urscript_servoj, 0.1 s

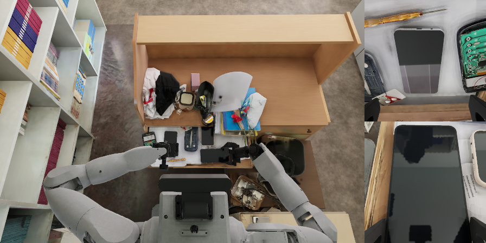R joints 3 -50 25 101 -1 -4 58, 417 -198 14, 7 71 -70, 100 0 10, 81. L joints 45 53 -78 -124 -58 -20 77, 425 119 118, 32 -2 -95, 5 100 0, 85. Camera 57 27 1351, 39 1 -92, 0 -100 -1
servoj([0.0543, -0.8733, 0.4389, 1.7690, -0.0244, -0.0635, 1.0130]) # right
rq_move(27) # right
servoj([0.7890, 0.9279, -1.3559, -2.1682, -1.0088, -0.3480, 1.3369]) # left
rq_move(13) # left

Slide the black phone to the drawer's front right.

servoj([0.0544, -0.8713, 0.4403, 1.7695, -0.0271, -0.0680, 1.0136]) # right
rq_move(76) # right
rq_move(15) # left
